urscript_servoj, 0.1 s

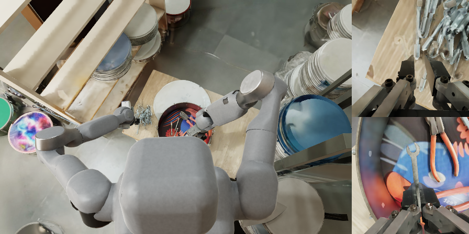R joints 28 73 -123 94 38 -15 -17, 327 -116 80, -6 8 -99, 81 58 0, 7. L joints 10 -47 68 -80 -115 21 -41, 439 245 33, 20 0 -98, 6 -100 1, 16. Camera -1 -15 1415, 33 1 -95, -2 -100 -2
servoj([0.4915, 1.2708, -2.1467, 1.6453, 0.6617, -0.2621, -0.2916]) # right
rq_move(236) # right
servoj([0.1719, -0.8201, 1.1806, -1.3927, -2.0079, 0.3731, -0.7083]) # left
rq_move(209) # left

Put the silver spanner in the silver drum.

servoj([0.4189, 1.2953, -2.1446, 1.5718, 0.6570, -0.2463, -0.2776]) # right
rq_move(255) # right
servoj([0.1814, -0.8361, 1.1841, -1.3619, -2.0003, 0.3693, -0.6942]) # left
rq_move(206) # left
